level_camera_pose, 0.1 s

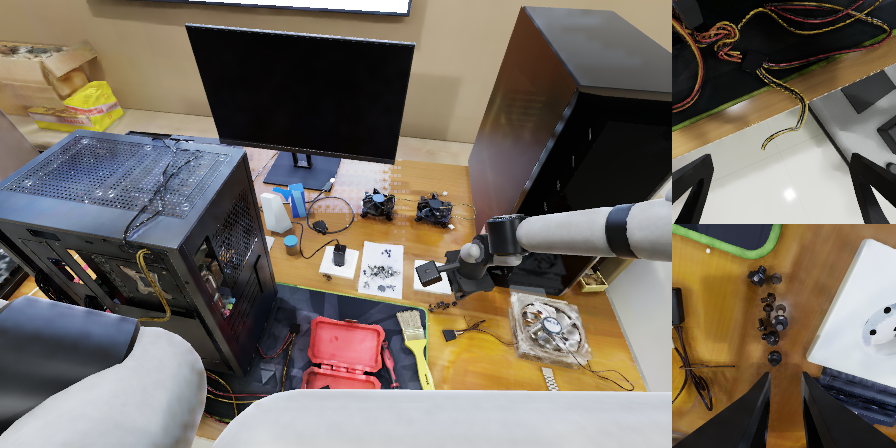R 274 641 409, 0 100 0, -15 0 99, 20. L -340 587 121, 29 86 41, 82 0 -58, 89. Base. Camera 678, 0 72 70, 100 0 0
R569660352500600500485500599020 L415647280529586541582500442089 B500500500

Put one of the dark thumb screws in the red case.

R568662350500600499485501599020 L415647280529586541582500442090
